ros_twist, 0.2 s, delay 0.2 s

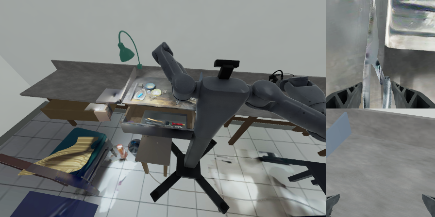R 350 -408 261, 76 30 -57, 35 -93 -2, 82. L 368 196 30, 0 0 -100, -22 -98 0, 30. Camera -533 233 810, 69 9 -72, 13 -99 0

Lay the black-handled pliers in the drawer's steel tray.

right_twist: {linear: {x: 0.000, y: 0.000, z: 0.000}, angular: {x: 0.00, y: 0.00, z: 0.00}}
right_gripper: {position: 0.082}
left_twist: {linear: {x: 0.005, y: 0.001, z: 0.010}, angular: {x: 0.00, y: -0.01, z: 0.00}}
left_gripper: {position: 0.000}
